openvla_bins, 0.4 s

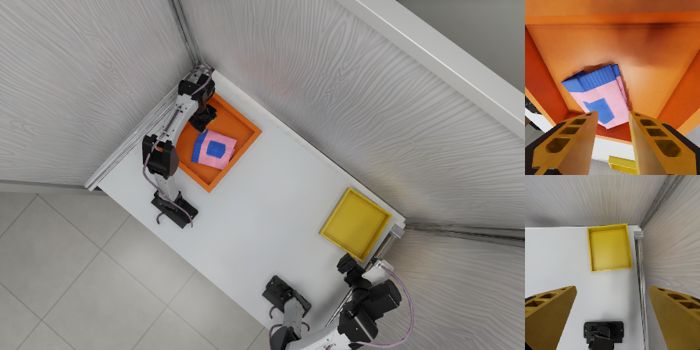R 320 298 911, 33 -30 90, 77 64 -7, 94. L -230 -204 1171, 1 30 95, 61 -76 23, 37. Camera 1254, 0 -10 -100

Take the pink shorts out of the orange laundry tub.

128 128 128 128 128 128 255 128 125 138 119 119 109 99
